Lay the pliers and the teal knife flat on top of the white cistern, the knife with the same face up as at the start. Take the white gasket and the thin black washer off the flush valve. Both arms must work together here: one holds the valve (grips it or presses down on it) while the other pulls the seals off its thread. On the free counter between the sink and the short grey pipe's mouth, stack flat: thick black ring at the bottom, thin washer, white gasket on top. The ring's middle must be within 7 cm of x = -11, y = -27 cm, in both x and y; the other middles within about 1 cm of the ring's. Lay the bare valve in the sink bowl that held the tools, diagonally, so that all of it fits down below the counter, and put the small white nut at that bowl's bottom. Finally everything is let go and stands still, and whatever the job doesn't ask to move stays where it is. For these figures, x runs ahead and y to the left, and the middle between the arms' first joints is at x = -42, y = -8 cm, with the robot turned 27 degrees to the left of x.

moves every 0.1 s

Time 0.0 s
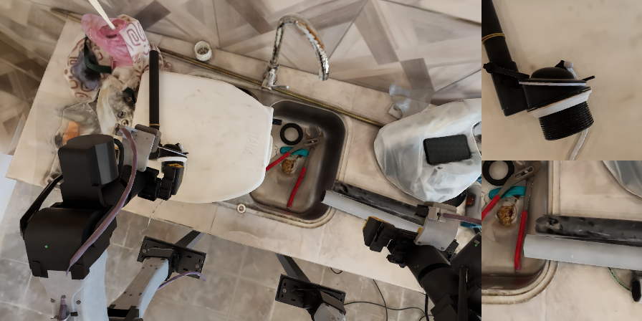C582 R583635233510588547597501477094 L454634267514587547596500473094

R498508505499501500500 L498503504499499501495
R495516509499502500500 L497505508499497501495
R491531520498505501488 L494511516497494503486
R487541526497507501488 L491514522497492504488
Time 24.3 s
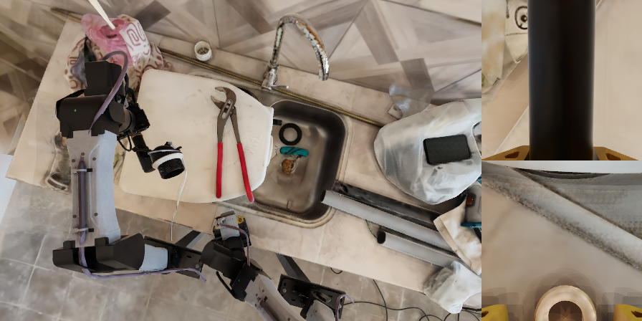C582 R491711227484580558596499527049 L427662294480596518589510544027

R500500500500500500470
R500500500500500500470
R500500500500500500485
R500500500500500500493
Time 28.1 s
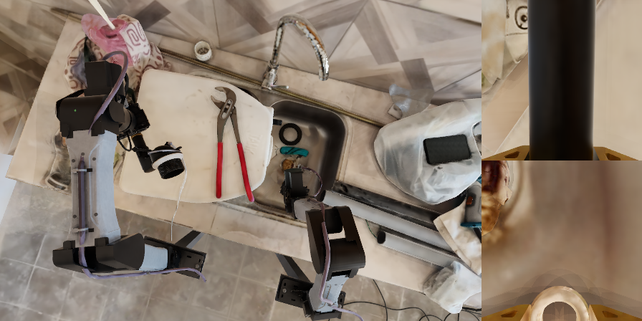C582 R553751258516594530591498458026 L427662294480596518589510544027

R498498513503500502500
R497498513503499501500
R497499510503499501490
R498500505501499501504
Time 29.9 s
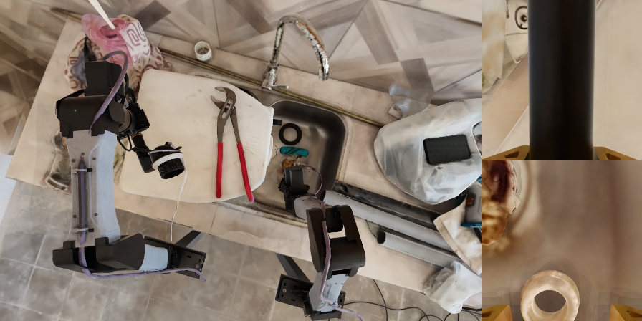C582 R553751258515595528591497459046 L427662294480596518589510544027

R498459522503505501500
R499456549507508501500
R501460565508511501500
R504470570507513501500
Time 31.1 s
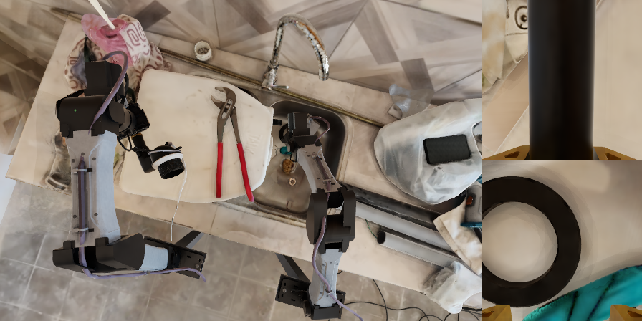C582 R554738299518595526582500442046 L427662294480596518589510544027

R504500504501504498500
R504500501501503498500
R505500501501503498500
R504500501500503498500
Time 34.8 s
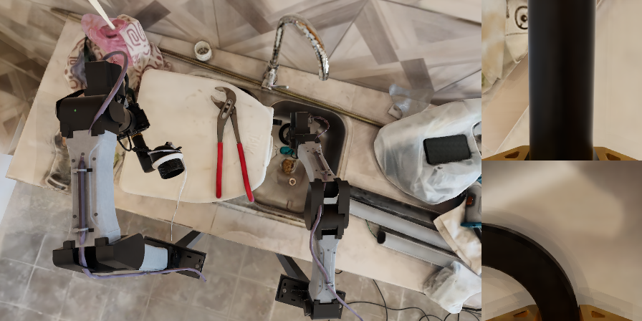C582 R559751304519595526580500440016 L427662294480596518589510544027

R500501499500500499485
R500501499500500499485
R500492498
R501483498
R502463493
R502443488501499499490
R502422483504497498490
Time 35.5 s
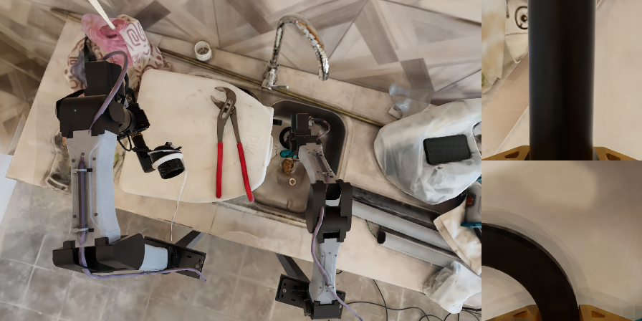C582 R559747299520596522580497441016 L427662294480596518589510544027

R502408483508496498490
R504408477508495498490
R506415472507495498490
R509426464505494498490
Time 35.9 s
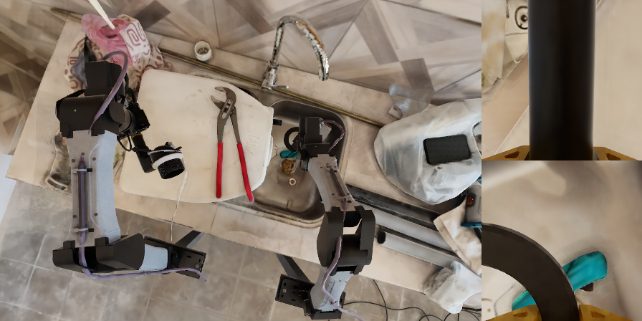C582 R560721292519593530583500445016 L427662294480596518589510544027

R512433457504494498490
R518439450502494499490
R520442447501494500490
R521447444501494501490
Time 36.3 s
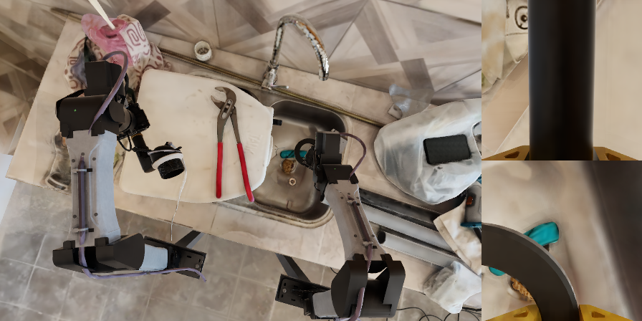C582 R566703277520593532586499448016 L427662294480596518589510544027

R520451442501493502490
R520454440500492502490
R519456440500491502490
R519460440500491503490
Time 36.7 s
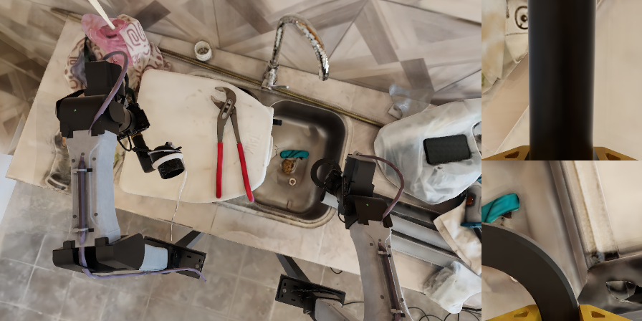C582 R575689258518593531588499452016 L427662294480596518589510544027

R518464440500491503490
R516474441500491503490
R515482442500490502490
R513496443500490502490
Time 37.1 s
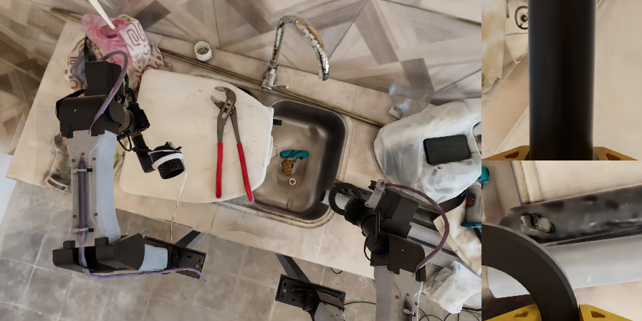C582 R585680239516594531589500455016 L427662294480596518589510544027

R512506444500491502490
R510521446499491503490
R509531448499491503490
R507537453500491503490
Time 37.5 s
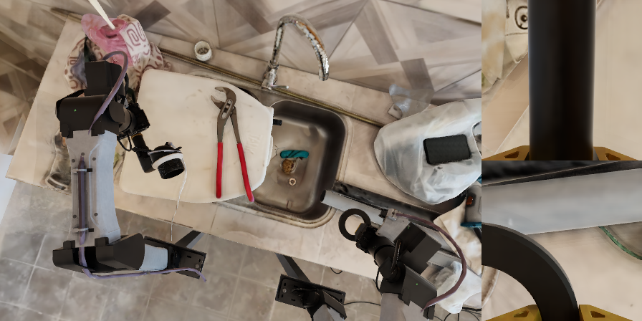C582 R593687221515595529590499456016 L427662294480596518589510544027

R506538458501492502490
R503536465502492501490
R500535471502492501490
R496532480502492502490
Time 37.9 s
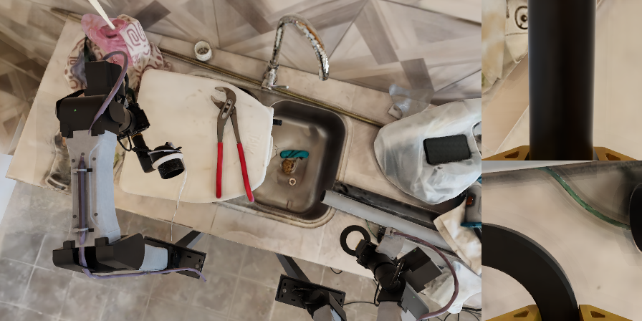C582 R598699209515595529590499457016 L427662294480596518589510544027

R494531487502493502490
R492527492502494503490
R489525493501496504490
R489518495502497504490
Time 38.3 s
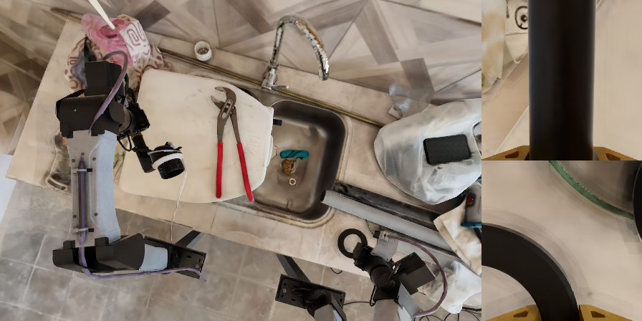C582 R599706206514595529592498461016 L427662294480596518589510544027

R489513496502498503490
R490509497502498503490
R490506499502498503490
R490505499502499504490
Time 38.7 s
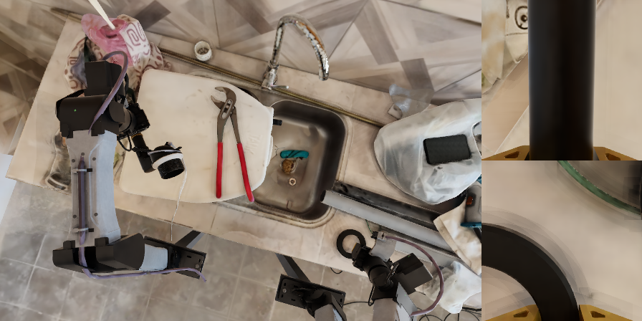C582 R599708206514595529592498462016 L427662294480596518589510544027

R490504499502499503490
R490504499502499503490
R490504499502499503490
R492502500502499502490
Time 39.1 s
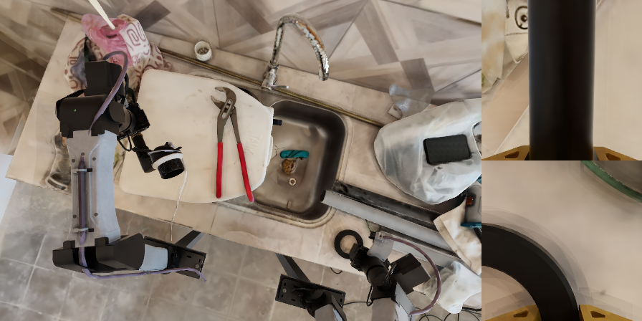C582 R597710205512595529593500462016 L427662294480596518589510544027

R496500501
R499498501
hold
hold
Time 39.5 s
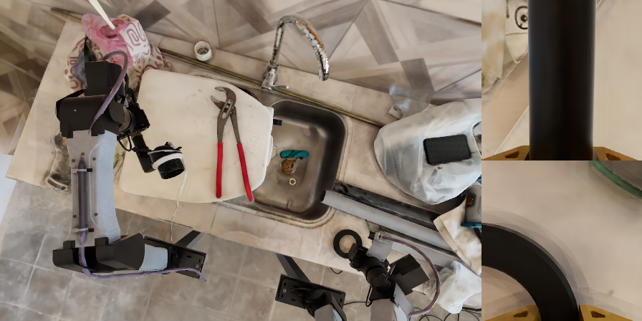C582 R596709206511594531593501463016 L427662294480596518589510544027

hold
hold
hold
R499500499500501500529
R500500499500501500529
